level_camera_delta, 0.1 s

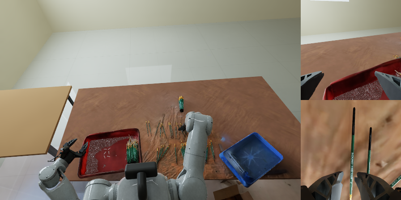R 248 1139 641, -8 97 25, -94 1 -34, 22. L -487 934 441, 28 28 92, 96 1 -30, 79. Camera 1152, -2 76 65, 100 3 0

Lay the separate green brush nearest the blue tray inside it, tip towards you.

R499503501501500501499
